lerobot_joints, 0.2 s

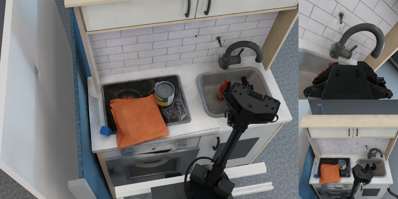R joints -44 18 56 -24 -66 -23, 282 -194 62, 92 -36 -14, -23 -81 53, 35. Camera -186 214 886, 50 -13 -86, -24 -97 0
{"j1.pos": -44.4, "j2.pos": 17.8, "j3.pos": 55.8, "j4.pos": -24.2, "j5.pos": -66.1, "j6.pos": -23.4, "grip.pos": 73}

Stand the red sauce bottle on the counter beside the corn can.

{"j1.pos": -39.2, "j2.pos": 20.2, "j3.pos": 58.6, "j4.pos": -16.7, "j5.pos": -68.6, "j6.pos": -4.8, "grip.pos": 83}
